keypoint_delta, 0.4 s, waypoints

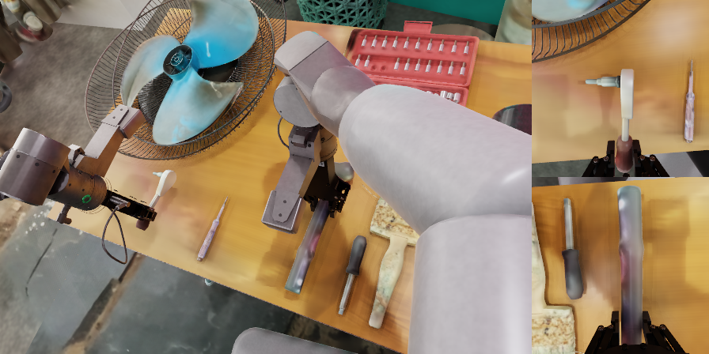R -87 677 270, -8 97 -25, -91 3 41, 26. L -407 643 281, 6 99 12, 91 -1 -42, 20. Camera 714, -24 87 44, 96 27 0

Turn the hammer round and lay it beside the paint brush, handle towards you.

R500516499512499494488500504 L500500500483501509518500492
